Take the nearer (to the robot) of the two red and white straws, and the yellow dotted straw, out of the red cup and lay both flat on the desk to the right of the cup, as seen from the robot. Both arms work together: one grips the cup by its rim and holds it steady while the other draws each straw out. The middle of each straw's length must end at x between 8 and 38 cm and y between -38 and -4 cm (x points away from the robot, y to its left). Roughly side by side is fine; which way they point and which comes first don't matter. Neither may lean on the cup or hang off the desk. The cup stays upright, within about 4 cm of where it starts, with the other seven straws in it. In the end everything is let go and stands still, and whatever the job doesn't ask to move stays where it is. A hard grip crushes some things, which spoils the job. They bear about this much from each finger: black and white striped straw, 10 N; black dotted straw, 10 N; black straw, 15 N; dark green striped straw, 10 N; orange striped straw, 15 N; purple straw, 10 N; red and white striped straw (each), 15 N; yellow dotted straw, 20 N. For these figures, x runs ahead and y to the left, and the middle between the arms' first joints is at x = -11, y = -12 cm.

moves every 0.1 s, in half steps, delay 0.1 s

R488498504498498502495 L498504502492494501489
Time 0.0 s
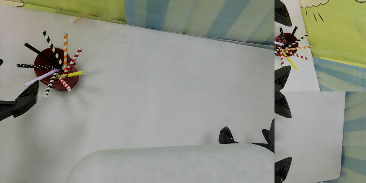C579 R569704262504583556600500493093e557650151 L436668292541558571587498451092e413631165

R477496508497498505500 L499508504486490502489
R470492513497496505500 L502500510486490502490e467538554
R478492512 L500498510490492502495e467526546
R478492514499496504493 L493496509493494505488
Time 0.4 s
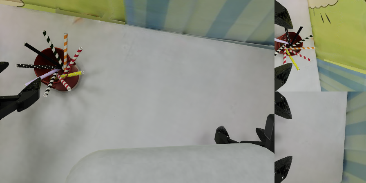C579 R566704262501585553600502495088e557653155 L436671292536565567590493458082e410637171

R473494511497496505493 L497500507490492504489
R470492513497498505494 L500498510492492503491
R469492511493498505500e576508532 L500496514492492501500e490542573
R475492510490496504500e602514554 L502496510492492501500e458510564
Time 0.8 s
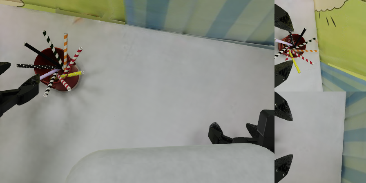C579 R559703264496585553600506497081e559654158 L436672292531571563593492464071e408645183

R486488511488498504493e607512559 L486500513490490504489
R484480511490498504494e590512562 L485504509488490504489
R482476513491498506495e571512563 L487506506486490502491e425450527
R480480515491498508500e551512560 L495510505486492502500e417428510
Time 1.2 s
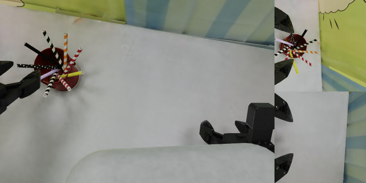C579 R554704265493587549600508500076e569656164 L435672294526575560595491471063e399644193

R478486516493498507500e539510552 L497518494484494503500
R476494516495496505493 L501516494486494502488
R471496509494494503493 L498512498486492502489e453450522
R472496513497496505494e545494527 L500512498486492502491e456450526
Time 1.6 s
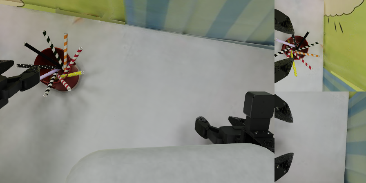C579 R549701267489589545599512501073e576657173 L434673295521581555597490477056e386633196

R471496511497496505500e555488525 L497514496486494502500
R475498506494494503500 L499512496486494502500
R471496509495496505493 L498510500488492502490
R471496511495496505493e538490532 L500510500488494502490
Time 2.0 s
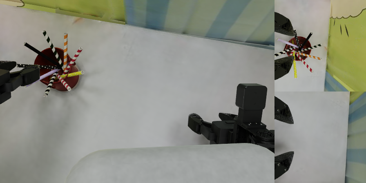C579 R543700269485590542599515503068e584656178 L434675295517585549598489484049e379625202

R471496509495496505494e548484532 L500510498488494502492
R475496508496494503500 L500510500488492502500
R473496509496496503500 L500510500488492502500
R471496511496496503493e526490534 L500510498490494502483
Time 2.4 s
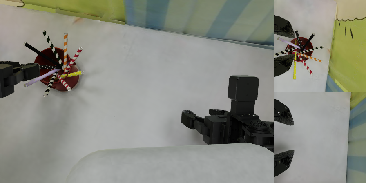C579 R538699271481590538598519505062e589655185 L434676295514589543599490491041e376621208

R469496511495496505493e531488537 L498508500490494502483
R475496508494494503494 L498508500490494502487
R473496509497496505500 L498506502490494502495
R471496511497498505500 L500506500490494500500
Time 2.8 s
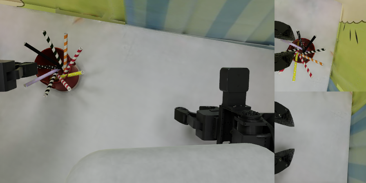C579 R532698273477591535597522507055e593654192 L434677295511592537599490496025e374618213

R471496509495498505493e522488537 L498506502490494502500
R471494511495496505493e531482541 L498508502490494502500e487468529
R475496510496494503494 L500506502492494501500e487464529
R471496511497496505500 L498506498490494504500
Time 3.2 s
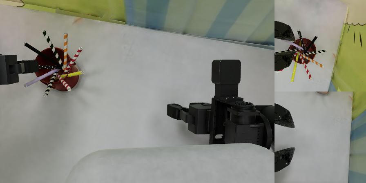C579 R526697274473591531596526508049e595652198 L434678296509594532600490501024e372614219

R473496509495498505500e510490535 L498506498490494502500
R473496509494496503493e517484540 L498508500492494501500
R475496510496494503493 L498508500492494501500
R471494511497496505494 L498506500492496501500
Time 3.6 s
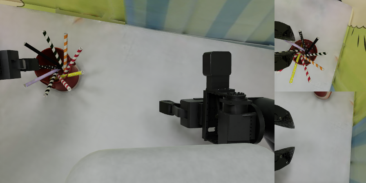C579 R521696276469591527595529509045e596651205 L433680296507596526599492506024e371609223

R471494511495498505500 L498504502492496501500e494472525
R473496509495498505500e508486537 L498504502492494501500e496470525
R473496511497496505493e515480540 L496504501492494503500
R477496510496494503493 L496506501492496501500
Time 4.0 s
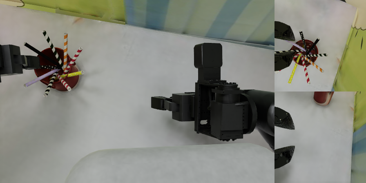C579 R515695278465591523594533510040e595651211 L433680296505598521599493510024e370605228

R473496511494496503495 L498506500494496501500
R471496511496498503500 L498506500494494501500
R471496509497498505500e502486534 L500506498492496501500
R471494509495496505488e506480537 L498504500492496501500
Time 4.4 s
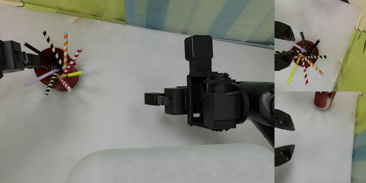C579 R509694280462590520592536511035e594649217 L433681296504598517599494514024e370603231

R478496512496496503488 L498504502494496503500
R473496511496496503491 L498504502494496503500
R471496509495496505500 L498504500494496501500
R473496511495496505500e497486533 L498504500494496501500
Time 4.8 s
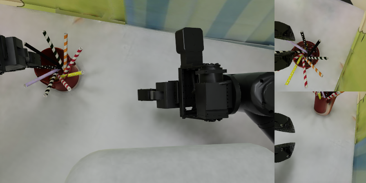C579 R504693281459590516591539513024e593647223 L433682296502599513598496517024e370600235

R473496511495496505500e500482535 L498504500496496501500
R475496510 L498502502496496501500
R473494511496498503500 L498504500494496501500e501482516
R471494509495496505500 L498504502494496501500e503482518
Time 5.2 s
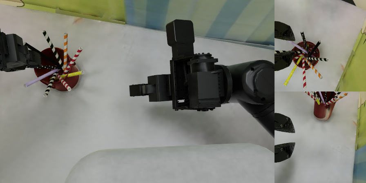C579 R498692283456589512589543513024e591645229 L433682296502600509598496520024e371599237

R473496511495496505500
R473496509495496505500e491486528 L498502500496496501500
R471496509497496505500e493484530 L498502500
R474496513496498503500 L498504500496498501500
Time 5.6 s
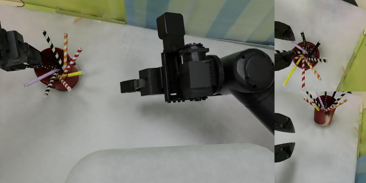C579 R492692285452587507587547514024e588644234 L433683297501600507598497522024e371597240

R471494509494496503500 L500504498496498501500
R473494509495496505500 L498504498496496501500
R473496511497496505500 L498504498
R473496511497498505500 L498504498496498501500
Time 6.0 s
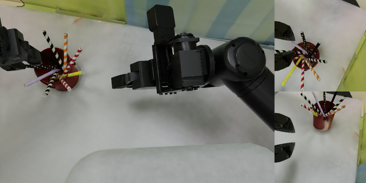C579 R487690286449586503586550515023e584643238 L433683297501600505597498524024e371596241

R471494509495496505500 L500504498496498501500
R473496509495496505500 L498504500496498503500
R473496511496498503500
R473496509496496503500e486482527 L500502500496498501500
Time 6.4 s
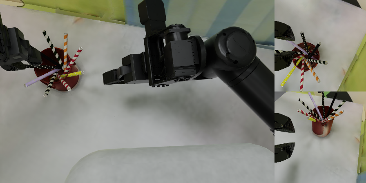C579 R481690288446584500584553515023e580641242 L433683297500600503597499525024e372595243

R473494507495496505500e489478528
R480496512
R479498510496498503500
R479496506496496503500 L500502500498498500500
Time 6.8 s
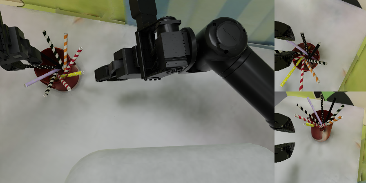C579 R476689290444583496582556515023e577639247 L433684297500600502597500525024e372594243

R483498507496498503500
R487496504
R488498504498498502500e499482516
R487498504e499478520
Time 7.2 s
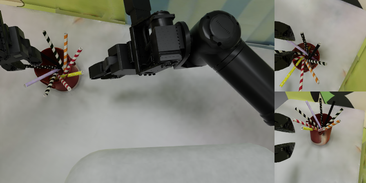C579 R473688290442581493580558515023e574637249 L433684297500600501597500526024e372594244

R491500508498498500500
R490500504
R490498504 L500500500498500500500
R490498504498498502500
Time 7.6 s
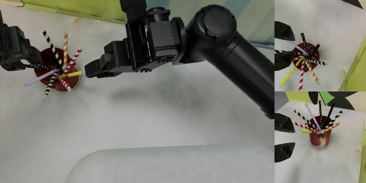C579 R470688291442581492580559515023e573634252 L433684297500600501597500526024e372594244

R490498504e498482514
R492500503e501480516
R495500505
R494500503498498500500
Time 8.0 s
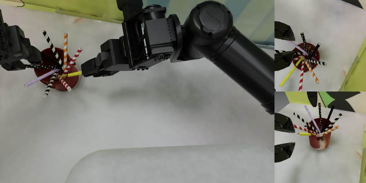C579 R468687292441580491579560515023e573632254 L433684297500600500597500526024e372594245

R490498504
R492498503
R490498504498498502500
R490498504e498480514
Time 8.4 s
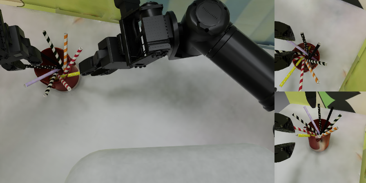C579 R467687292440579489578561515023e571631255 L433684297500600500597500526024e372594245

R494500503e502480514
hold
hold
hold
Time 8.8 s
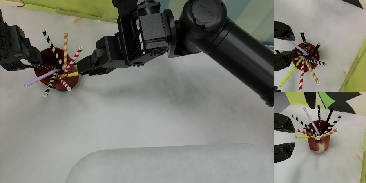C579 R466687293440579488578561515023e571629257 L433684297500600500597500526024e372594245

hold
R496504503 L500512498
R490508502 L500524498500498500500
R488512502 L498530498
R488512502 L498530498
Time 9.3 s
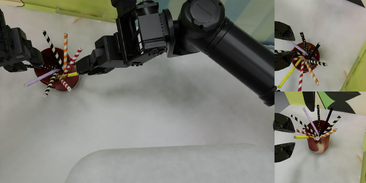C579 R465688293440579489577561515023e570629257 L433687296500600500596500527024e372594245

R492512501 L498526498
R492512499e495488509 L496524499
R490512500e494486511 L498524500
R494512503 L498524500
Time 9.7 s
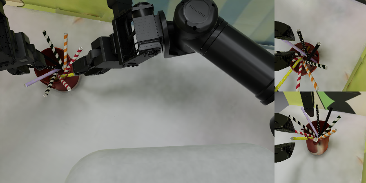C579 R462690293439579488577562515023e568628258 L433692296500600500596500527024e373593247

R494510503 L498520498
R494508501 L496518501
R494508501 L498516500
R494508501 L498516500
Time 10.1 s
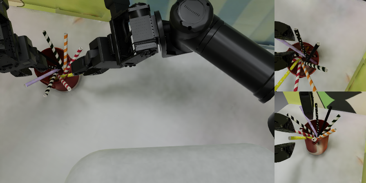C579 R461691294440579488577561515023e567627259 L433696296500600500596500527024e374592249

R494508501e495488507 L498514500
R496506499e497486509 L498508502
R500506500 L498506502
R498504500 L498508502
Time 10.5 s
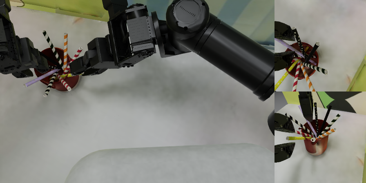C579 R460692294440579488577561515023e566626260 L433698296500600500596500527024e374592250

R496504501 L498510502
R496506501 L498510502
R496506501 L498510502
R496506501 L498510500
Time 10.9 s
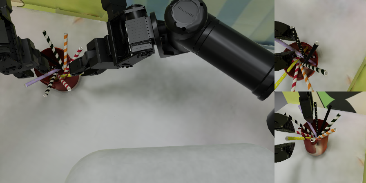C579 R460693294440579488577561515023e566625260 L433700296500600500596500527024e375592251

R496506501 L498510500
R496508501e495490507 L498510502
R496508501e495488507 L498510502
R498506502 L498510502
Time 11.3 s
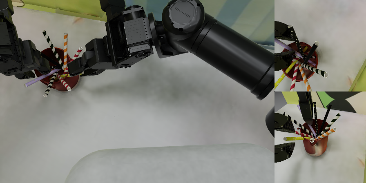C579 R459694294439579488577562515023e565625260 L433702296500600500596500527024e375592253

R498504500 L498506502
R496504501500500500483 L498506502500498500476
R496506501500500500483 L498506500500498500476
R498504500500498500488 L496506499500500502484
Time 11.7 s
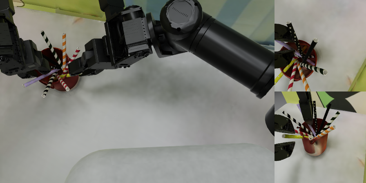C579 R458694294440579489577561515014e564624261 L433703296501600500596499527014e376591254

L495506497498500502491
L497506496498500500492
L497506496500498500493
L499504494500500500495
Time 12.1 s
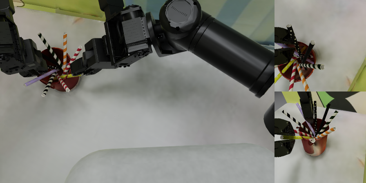C579 R458695294440579488577561515008e564624261 L433703297500600500596500527004e376591254

hold
hold
hold
R504492497500500498500
R510484498499500496500
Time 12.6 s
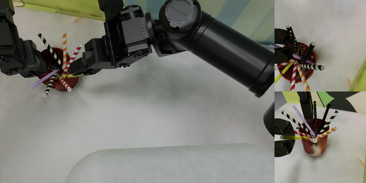C579 R458695294440579488578561516008e564624261 L432703297500600500596500527002e376591254

R520462499499500494500
R531448501499502492500
R541434501
R548428498
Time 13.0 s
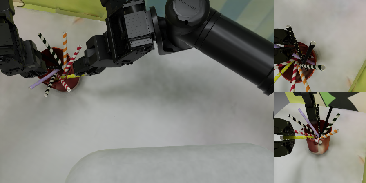C579 R463687292444582487580558515008e568621262 L433703296500600500596500527002e376591254

R553422499
R553418499
R551418502
R549420502
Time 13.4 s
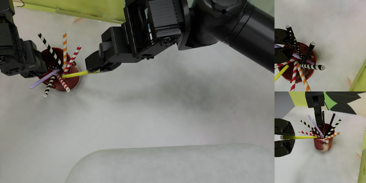C579 R473672291444582486580558515008e579616261 L433703296500600500596500527002e376591254

R529450503
R511480504
hold
hold
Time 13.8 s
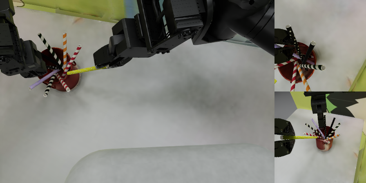C579 R478664291444582487580558515008e585613260 L433703296500600500596500527002e376591254

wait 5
R512500500506502497500
R524498498512502496500
R528496497513502496500
R528496497513502496500
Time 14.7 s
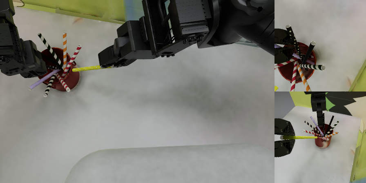C579 R481664291445583492582555516008e588612258 L433703296500600500596500527002e376591254

R522498496512502496500
R522506496512502496500
R524512496512502496500
R526514496512504496500
